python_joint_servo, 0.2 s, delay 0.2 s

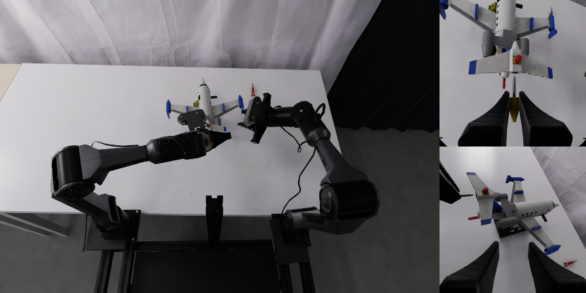R joints 1 78 -54 54 49 -103, 303 -117 242, 40 66 -63, 92 -25 31, 38. L joints -70 88 -70 33 57 -94, 232 -1 217, 56 -14 -82, 13 -96 26, 12. Camera -191 -29 918, 49 -1 -87, 2 -100 2
right.servo_j([0.011, 1.354, -0.939, 0.941, 0.853, -1.804])
right.gripper.move(0.038)
left.servo_j([-1.224, 1.536, -1.217, 0.575, 0.992, -1.642])
left.gripper.move(0.012)

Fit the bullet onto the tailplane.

right.gripper.move(0.039)
left.servo_j([-1.191, 1.550, -1.232, 0.565, 0.976, -1.608])
left.gripper.move(0.000)
